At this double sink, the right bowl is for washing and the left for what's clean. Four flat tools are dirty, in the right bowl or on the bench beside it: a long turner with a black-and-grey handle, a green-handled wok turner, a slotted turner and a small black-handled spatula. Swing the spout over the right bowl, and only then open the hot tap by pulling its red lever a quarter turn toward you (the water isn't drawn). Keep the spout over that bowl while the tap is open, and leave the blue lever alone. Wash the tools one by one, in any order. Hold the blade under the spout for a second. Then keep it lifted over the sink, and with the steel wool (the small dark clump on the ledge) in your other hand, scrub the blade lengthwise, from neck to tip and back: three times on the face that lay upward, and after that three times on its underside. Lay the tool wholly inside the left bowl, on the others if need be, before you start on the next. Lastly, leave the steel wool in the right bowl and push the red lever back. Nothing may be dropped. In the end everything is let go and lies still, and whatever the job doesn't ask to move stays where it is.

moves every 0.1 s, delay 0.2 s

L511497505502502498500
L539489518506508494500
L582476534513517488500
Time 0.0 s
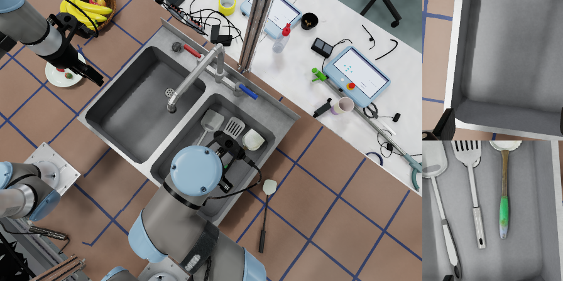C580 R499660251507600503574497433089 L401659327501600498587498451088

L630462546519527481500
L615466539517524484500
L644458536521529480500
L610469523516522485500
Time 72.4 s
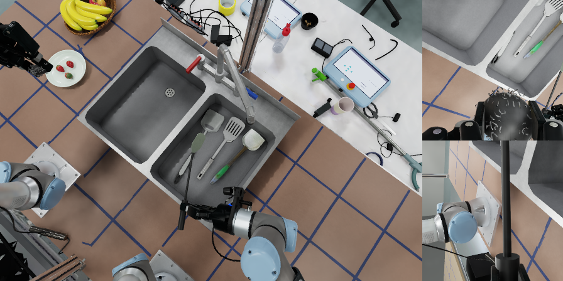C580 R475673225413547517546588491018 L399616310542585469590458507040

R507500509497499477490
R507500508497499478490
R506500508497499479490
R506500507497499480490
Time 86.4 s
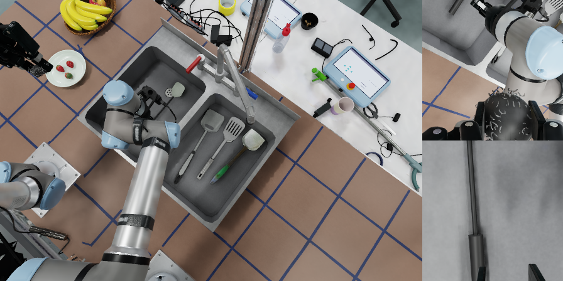C580 R434717306501600501577500436039 L399616310542585469590458507040

R555437466499507501500
R544453472500505500500
R548457469500505500500
R534471477500504500500
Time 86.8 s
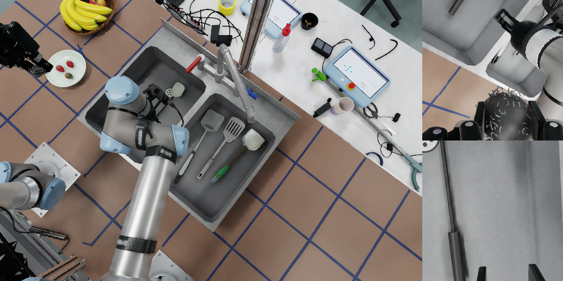C580 R445700299500600500573500432039 L399616310542585469590458507040

R524479484
R515487490
R508493495
R504496497
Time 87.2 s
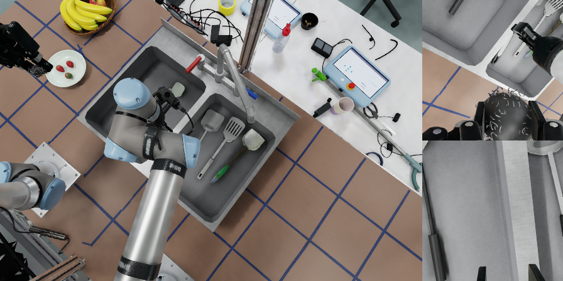C580 R453694294500600500571500430039 L399616310542585469590458507040

R502497498
R501498499
R501498499
hold
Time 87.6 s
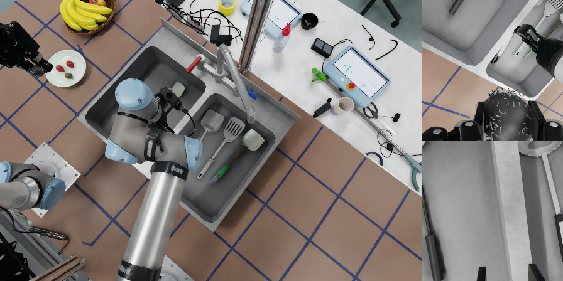C580 R454693293500600500571500429039 L399616310542585469590458507040

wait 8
R516511497
R558537485
R610570462
R603565464
R581551469
R601567446
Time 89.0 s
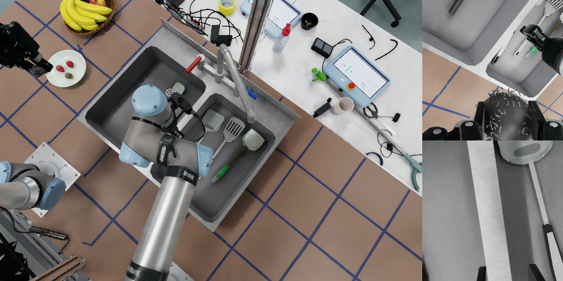C580 R466700290500600500571500429039 L399616310542585469590458507040

R577552456
R602572427
R578557440
R583564423
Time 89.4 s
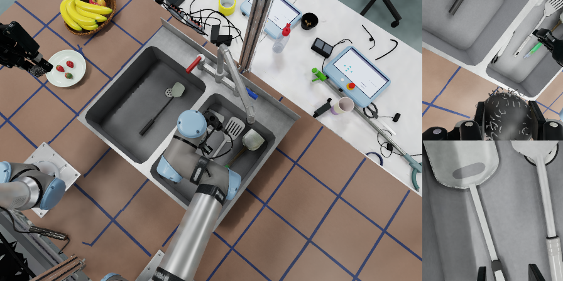C580 R491717278500600500571500429039 L399616310542585469590458507040

R569555428
R550541444
R532526462
R517514479
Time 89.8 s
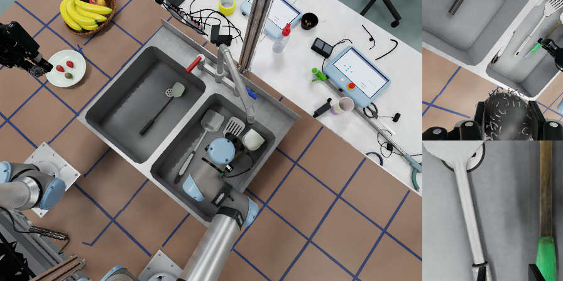C580 R508730263500600500571500429039 L399616310542585469590458507040

R508507490
R504503496
R502501498
hold
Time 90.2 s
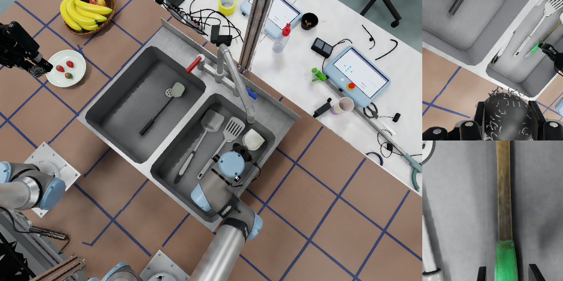C580 R514734256500600500571500429039 L399616310542585469590458507040

hold
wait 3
R499503501500500500508
R499506501500500500508
R499508501500500500508
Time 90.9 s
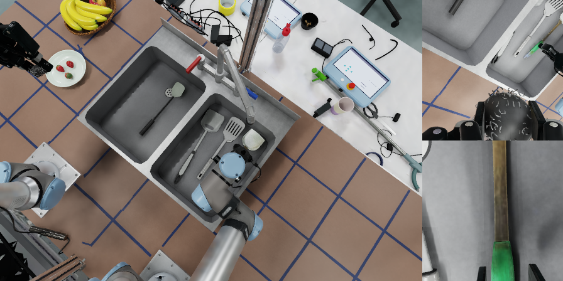C580 R514735255500600500571500429039 L399616310542585469590458507040

R499510500500500500508
R498511500
R498510500
R498510500
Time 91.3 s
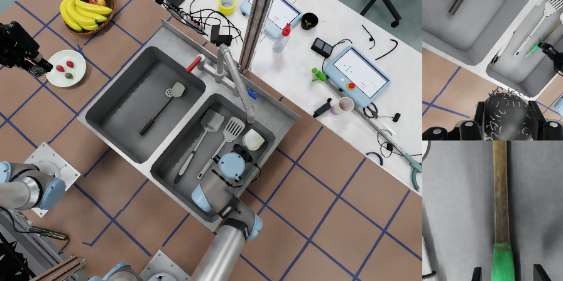C580 R514736255500600500571500429046 L399616310542585469590458507040

R498509500
R498509500
R499508500
R499507500
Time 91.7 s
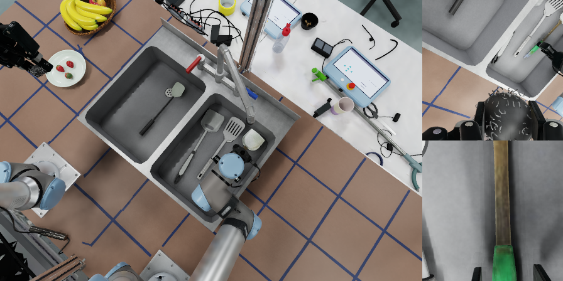C580 R514738255500600500571500429046 L399616310542585469590458507040

R499507500
R499507500
R499506500
R498506500
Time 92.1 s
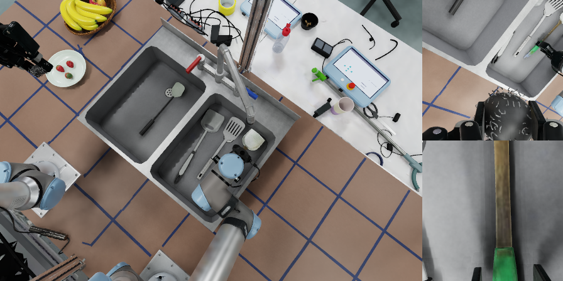C580 R514739255500600500571500429046 L399616310542585469590458507040

R498506500
R498506500
R498506500
R499506500
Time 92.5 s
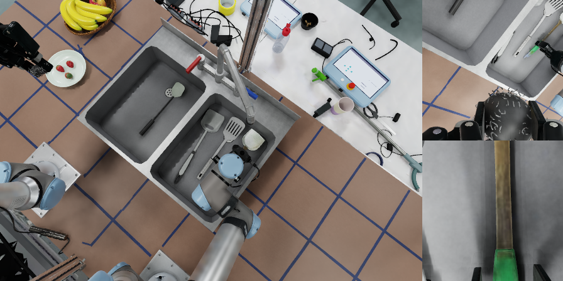C580 R514740255500600500571500429046 L399616310542585469590458507040

R499506500
R499506500
R499505500
R499504500
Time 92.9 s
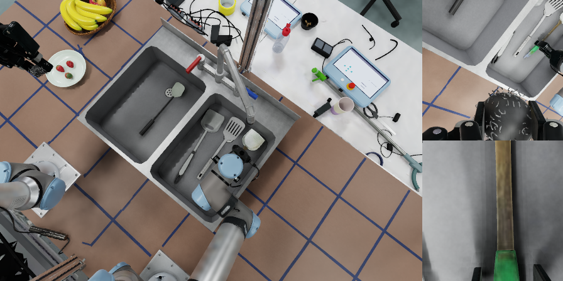C580 R514741256500600500571500429046 L399616310542585469590458507040

R499503500
R499502500
R499502500
hold
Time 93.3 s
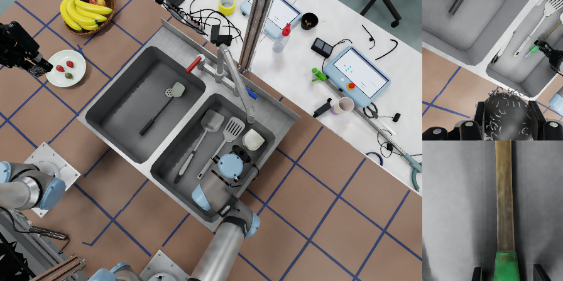C580 R514742256500600500571500429046 L399616310542585469590458507040

hold
hold
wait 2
R500500500500500500460
R500500500500500500460
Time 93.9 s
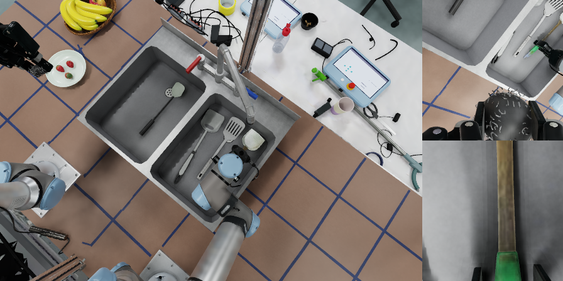C580 R513742256500600500571500429046 L399616310542585469590458507040

R500500500500500500460
hold
R500500500500500500467
R500500500500500500478
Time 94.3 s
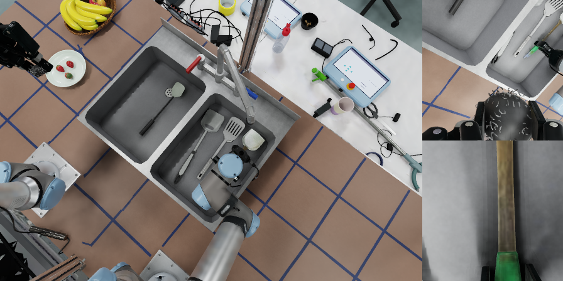C580 R513742256500600500571500429022 L399616310542585469590458507040

R500500500500500500478
R500500500500500500478
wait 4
R498492499
R496485498
R494462495
R493442492
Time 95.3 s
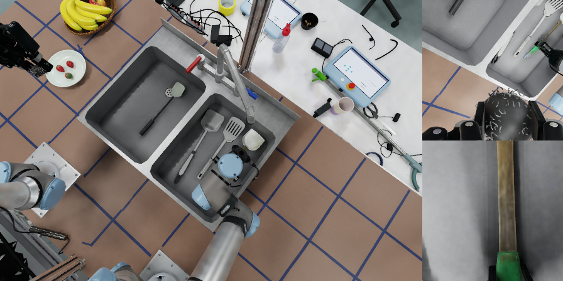C580 R513742255500600500571500429022 L399616310542585469590458507040

R492425490
R492415489
R493413489500497500490
R494414488500495500490
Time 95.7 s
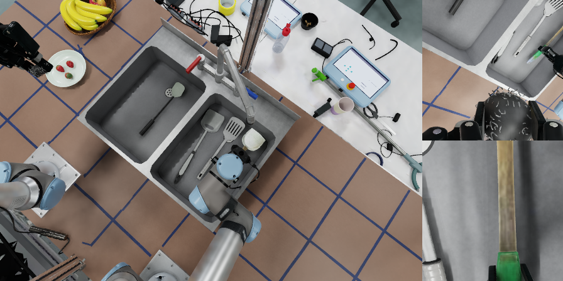C580 R511728254500600500571500429022 L399616310542585469590458507040

R500424489500487500490
R505434489500481500490
R514445489500475500490
R520453489500471500490
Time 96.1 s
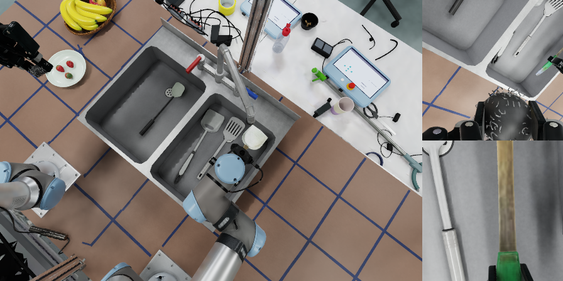C580 R510709251500600500575500434022 L399616310542585469590458507040

R526459489500469500490
R530462489500468500490
R533464489500468500490
R535465489500468500490
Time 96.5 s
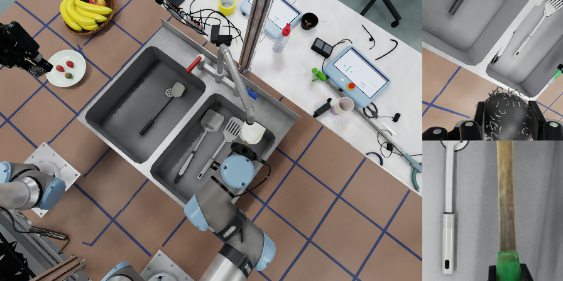C580 R514699249500600500587500451022 L399616310542585469590458507040

R535466489500468500490
R536466489500468500490
R527474491500476500490
R519482494500483500490
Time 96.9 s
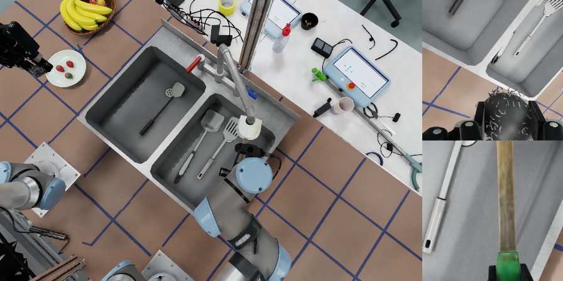C580 R522691246499600499597500476022 L399616310542585469590458507040

R511490496500491500490
R506495498500495500490
R504497499
R502499499
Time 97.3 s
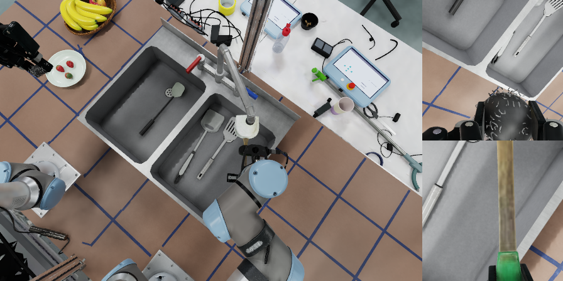C580 R527686245499600499600501493022 L399616310542585469590458507040

R502499499
hold
hold
hold
